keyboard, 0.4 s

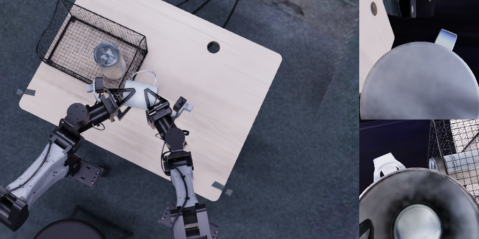R -101 1275 272, -52 6 85, -10 99 -13, 83. L -154 1271 272, 86 15 49, 10 -99 12, 97. Camera 1496, 0 99 16, 100 0 0

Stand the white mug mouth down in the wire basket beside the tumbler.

R> x20 L> d5 f2 w3
